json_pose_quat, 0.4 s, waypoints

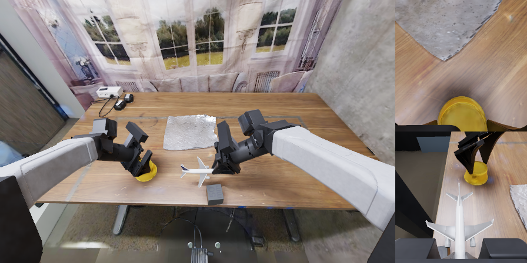R 371 -27 109, -2 81 -58, 100 1 -2, 13. L 426 251 50, 43 -46 -78, -71 -71 2, 74. Camera 112 24 572, 69 2 -72, 1 -100 -1
{"right": {"position": [0.371, -0.027, 0.109], "rotation": [0.331, -0.629, -0.628, -0.317], "gripper": 0.013}, "left": {"position": [0.426, 0.251, 0.050], "rotation": [0.139, 0.872, -0.357, 0.305], "gripper": 0.074}}

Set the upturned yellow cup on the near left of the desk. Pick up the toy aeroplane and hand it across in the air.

{"right": {"position": [0.371, -0.027, 0.107], "rotation": [0.330, -0.630, -0.628, -0.315], "gripper": 0.000}, "left": {"position": [0.411, 0.248, 0.093], "rotation": [0.152, 0.860, -0.380, 0.304]}}
